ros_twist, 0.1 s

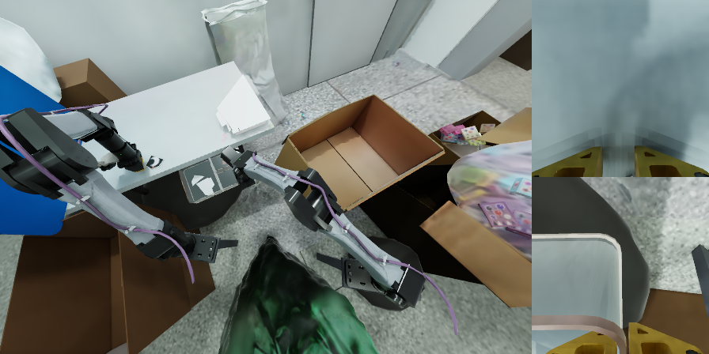R 297 193 -93, 8 25 -96, -82 -53 -21, 2. L 268 628 13, -14 12 -98, 82 57 -5, 13. Camera 57 11 559, 38 11 -92, 14 -99 -6

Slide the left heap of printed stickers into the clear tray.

right_twist: {linear: {x: 0.000, y: 0.000, z: 0.000}, angular: {x: 0.00, y: 0.00, z: 0.00}}
right_gripper: {position: 0.000}
left_twist: {linear: {x: 0.028, y: -0.021, z: -0.002}, angular: {x: 0.01, y: 0.01, z: -0.04}}
left_gripper: {position: 0.013}
